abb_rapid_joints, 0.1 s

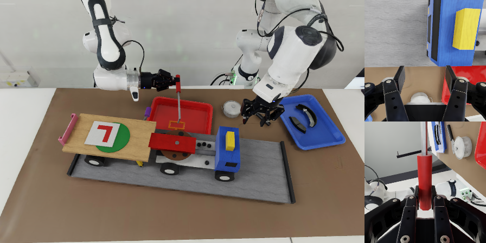R joints 19 -18 -2 -153 92 104 -36, 328 -56 243, -12 98 -14, -17 -16 -97, 20. L joints -16 4 -5 -96 -5 108 -9, 592 219 286, 7 -12 -99, -12 -99 11, 62. Camera 1029 -78 907, -58 5 -81, 4 100 3
T_ROB_R: MoveAbsJ [18.9,-17.6,-2.0,-153.1,92.1,104.2,-35.8], vmax, fine, tool0;
T_ROB_R: g_MoveTo 20.4;
T_ROB_L: MoveAbsJ [-16.0,4.0,-4.7,-96.1,-5.5,108.3,-8.7], vmax, fine, tool0;
T_ROB_L: g_MoveTo 61.8;

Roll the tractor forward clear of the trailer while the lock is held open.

T_ROB_R: g_MoveTo 0.0;
T_ROB_L: MoveAbsJ [-18.5,8.2,-5.9,-90.5,-0.2,107.8,-14.3], vmax, fine, tool0;
T_ROB_L: g_MoveTo 62.1;
